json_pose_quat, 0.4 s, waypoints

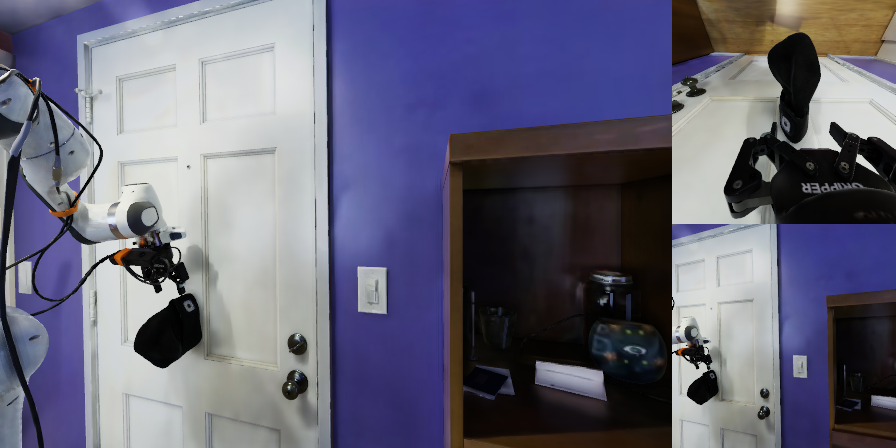R 444 294 69, 30 8 -95, -28 96 0, 88. Camera -65 -654 293, 84 55 -1, 55 -84 -1
{"arm": {"position": [0.444, 0.294, 0.069], "rotation": [0.158, -0.138, 0.978, 0.020], "gripper": 0.088}}

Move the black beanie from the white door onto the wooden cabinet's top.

{"arm": {"position": [0.464, 0.298, -0.008], "rotation": [0.154, -0.137, 0.978, 0.022]}}
